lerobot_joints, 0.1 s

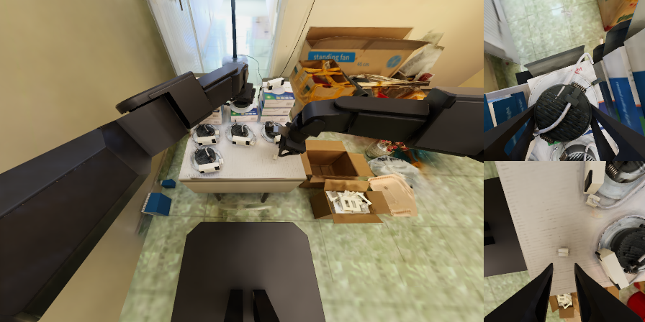R joints -70 41 94 -100 -68 18 60, 507 -119 51, 4 26 -97, 98 -18 -1, 34. L joints 66 -3 -68 44 60 22 -62, 773 31 64, 40 -10 -91, -26 -97 -1, 77. Torso joints 200. Base. Camera 221 27 463, 51 0 -86, 0 -100 0
{"right_j1.pos": -70.0, "right_j2.pos": 41.1, "right_j3.pos": 94.1, "right_j4.pos": -99.5, "right_j5.pos": -67.6, "right_j6.pos": 18.0, "right_j7.pos": 60.1, "right_grip.pos": 34, "left_j1.pos": 66.1, "left_j2.pos": -3.1, "left_j3.pos": -67.9, "left_j4.pos": 43.9, "left_j5.pos": 59.9, "left_j6.pos": 22.1, "left_j7.pos": -61.8, "left_grip.pos": 77, "t1.pos": 200.0, "forward.pos": 0.0, "left.pos": 0.0, "turn_left.pos": 0.0}

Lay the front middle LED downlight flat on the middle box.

{"right_j1.pos": -69.9, "right_j2.pos": 41.1, "right_j3.pos": 94.1, "right_j4.pos": -99.5, "right_j5.pos": -67.5, "right_j6.pos": 18.0, "right_j7.pos": 60.1, "right_grip.pos": 34, "left_j1.pos": 66.1, "left_j2.pos": -3.0, "left_j3.pos": -67.7, "left_j4.pos": 43.9, "left_j5.pos": 59.9, "left_j6.pos": 22.1, "left_j7.pos": -61.8, "left_grip.pos": 71, "t1.pos": 200.0, "forward.pos": 0.0, "left.pos": 0.0, "turn_left.pos": 0.0}
